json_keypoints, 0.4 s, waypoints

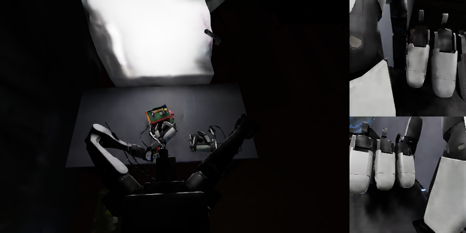R 306 -187 90, 71 33 -63, 42 -91 0, 34, tips 39 104 71, 42 45 77, 24 76 9, 40 74 -4, 55 72 -17. L 375 15 113, 69 21 -69, 35 -93 7, 20, tips 32 -94 72, 32 -47 74, 19 -71 12, 33 -72 -1, 47 -71 -13. Camera -169 -33 1194, 48 -3 -88, -4 -100 1
{"right": {"points": [220.7, -226.3, 165.0, 294.5, -162.6, 89.9, 316.9, -211.7, 89.8], "thumb": [38.9, 104.2, 71.0], "index": [41.6, 44.5, 77.2], "middle": [23.8, 75.8, 8.7], "ring": [40.0, 74.4, -4.0], "little": [54.8, 72.5, -16.9]}, "left": {"points": [292.0, -9.9, 196.4, 382.0, -3.6, 114.8, 367.8, 33.7, 111.9], "thumb": [31.8, -93.6, 72.1], "index": [32.2, -46.9, 73.8], "middle": [18.8, -71.1, 11.6], "ring": [33.1, -72.0, -1.0], "little": [47.2, -71.1, -13.4]}}

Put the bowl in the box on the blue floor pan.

{"right": {"points": [220.8, -226.3, 165.2, 293.2, -159.7, 90.1, 318.1, -214.4, 89.8], "thumb": [38.9, 103.7, 70.9], "index": [41.6, 45.0, 77.1], "middle": [23.8, 75.8, 8.8], "little": [54.9, 72.5, -16.8]}, "left": {"points": [292.0, -9.8, 195.2, 385.6, -12.6, 114.5, 364.5, 42.8, 110.0], "thumb": [31.4, -96.9, 73.0], "index": [32.2, -44.3, 74.7]}}
